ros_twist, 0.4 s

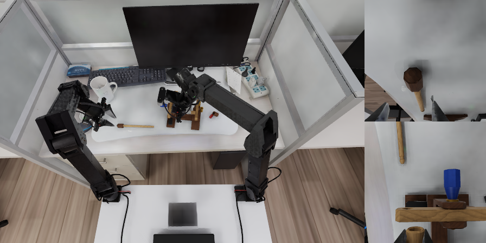R 318 37 133, 12 50 -86, 99 -13 7, 16. L 308 324 56, -1 -47 -88, 100 -2 0, 41. Camera -140 -10 833, 50 1 -87, 0 -100 -1

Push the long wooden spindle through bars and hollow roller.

right_twist: {linear: {x: 0.000, y: 0.000, z: 0.000}, angular: {x: 0.00, y: 0.00, z: 0.00}}
right_gripper: {position: 0.001}
left_twist: {linear: {x: 0.000, y: -0.001, z: 0.000}, angular: {x: 0.00, y: 0.00, z: 0.00}}
left_gripper: {position: 0.041}
